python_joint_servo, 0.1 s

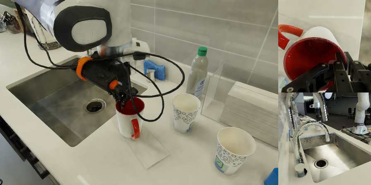R joints -33 6 19 -131 -2 136 -14, 508 -121 109, -1 2 -100, -3 100 2, 6. Camera 234 -464 500, 57 54 -62, 66 -75 -4
arm.servo_j([-0.567, 0.108, 0.325, -2.282, -0.030, 2.373, -0.241])
arm.gripper.move(0.006)

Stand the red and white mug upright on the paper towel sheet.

arm.servo_j([-0.561, 0.129, 0.319, -2.296, -0.070, 2.423, -0.209])
arm.gripper.move(0.000)
